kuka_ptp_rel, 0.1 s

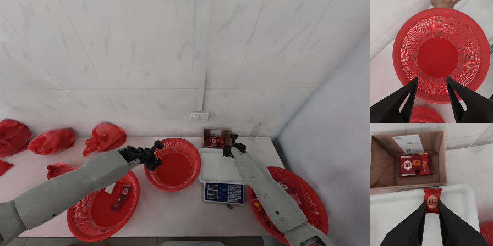R joints -9 -21 23 87 -61 -47 -47, 606 -216 129, 48 -9 -87, -16 -99 1, 25. L joints 30 60 -63 -103 52 41 4, 517 218 190, 35 -35 -87, -71 -71 0, 61. Torso joints -113. Base. Camera 159 61 912, 66 0 -75, 0 -100 0

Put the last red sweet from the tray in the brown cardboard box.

R: PTP_REL {A1 -2.52, A2 -0.43, A3 2.48, A4 -2.41, A5 -1.31, A6 0.42, A7 1.46}
R: GRIP(20.8)
